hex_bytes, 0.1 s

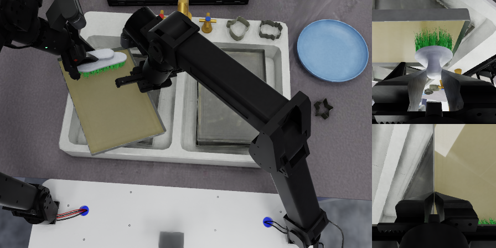R -90 697 319, -33 94 0, -87 -30 -38, 2. L -207 627 369, 49 85 17, -39 4 92, 23. Camera 816, 1 95 31, 100 -1 0

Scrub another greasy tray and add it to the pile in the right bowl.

8037FD800800800800FFF83A7737F47C47CE7DEFFF
